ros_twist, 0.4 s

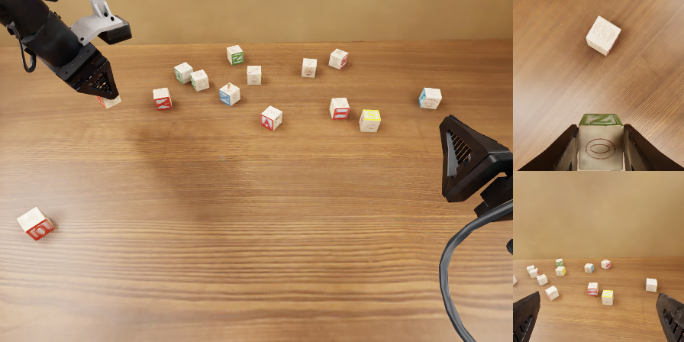R 243 -236 210, 99 13 1, 13 -99 -9, 91. L 474 261 94, 25 -27 -93, -71 -71 1, 30. Camera 10 9 442, 62 -1 -79, -2 -100 -1

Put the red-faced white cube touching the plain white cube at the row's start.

right_twist: {linear: {x: 0.000, y: 0.000, z: 0.000}, angular: {x: 0.00, y: 0.00, z: 0.00}}
right_gripper: {position: 0.091}
left_twist: {linear: {x: -0.163, y: -0.204, z: -0.032}, angular: {x: 0.00, y: 0.00, z: -1.05}}
left_gripper: {position: 0.018}
